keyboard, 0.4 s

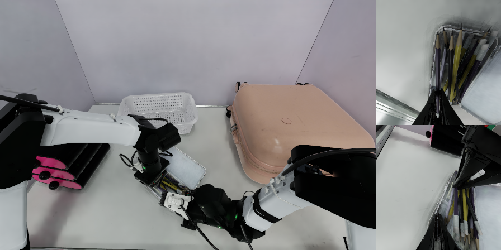R -41 575 260, -79 48 38, 26 -31 92, 0. L -100 555 322, 6 100 -6, 55 2 84, 5. Camera 601, 1 66 75, 100 -2 0

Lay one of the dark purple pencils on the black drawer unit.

L> a13 r44 s6 x5
